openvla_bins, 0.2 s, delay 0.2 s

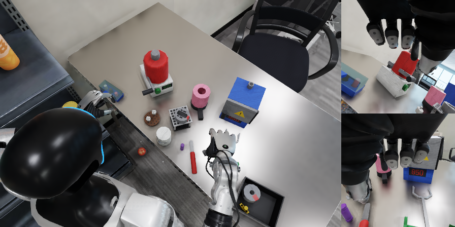R 125 99 703, -43 21 88, -34 86 -38, 53, tips 5 -69 140, 6 -142 137, 15 -88 86, 26 -92 78, 38 -100 70. L -194 -26 734, 85 15 50, 14 -99 6, 19, tips 7 88 129, 6 122 129, 11 95 81, 26 99 78, 41 102 69. Camera 781, 0 -45 -89

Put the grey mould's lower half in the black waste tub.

115 109 136 124 129 112 182 127 130 128 127 126 128 128 128 128 128 128 128 128 128 128 128 128 128 128 128 128 60 128 128 128 128 128 128 128 128 128 128 128 128 128 128 128
